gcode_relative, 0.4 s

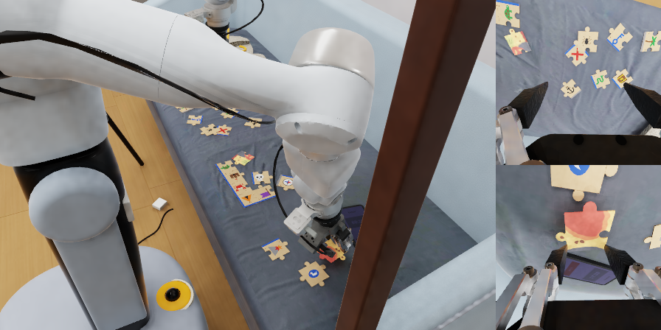R 523 -179 35, 35 10 -93, -26 97 0, 50. L 464 435 181, 0 0 -100, -19 98 0, 97. Camera 81 -682 823, 30 70 -64, 92 -40 -1

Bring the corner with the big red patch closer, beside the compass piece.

T1 G91 G1 X10.3 Y3.3 Z-1.1 A0.0 B0.0 C0.0 S40.6
